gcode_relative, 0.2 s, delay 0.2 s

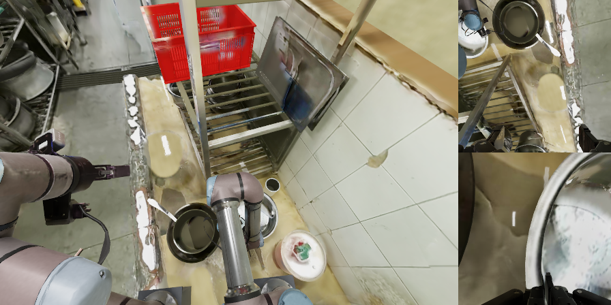R 351 -129 117, 12 -29 -95, 35 -88 31, 5. L 377 276 972, 49 -2 -87, 1 100 -1, 88. Camera 133 -9 1432, 53 -8 -85, -8 -100 4

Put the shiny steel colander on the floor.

T1 G91 G1 X0.0 Y0.0 Z-2.9 A0.0 B0.0 C0.0 S0.0
